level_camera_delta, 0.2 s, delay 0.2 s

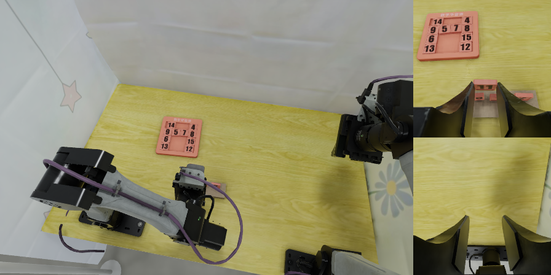R 355 570 276, 8 89 45, 98 2 -21, 45. L -35 683 255, 15 25 96, 99 2 -16, 28. Camera 781, 0 87 49, 100 0 0

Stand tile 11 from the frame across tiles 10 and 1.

R500500500500500500501 L502519496497500499489
